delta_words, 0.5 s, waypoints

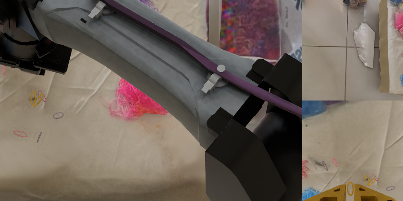R -53 727 241, -8 100 3, 98 8 -20, 3. L -353 483 211, -2 88 48, 100 2 0, 93. Camera 790, 13 96 25, 99 -13 0

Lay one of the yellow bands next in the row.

R left 8 down 34 away 5 tipaway 1 ccw 15 tipright 2 close 3 L right 0
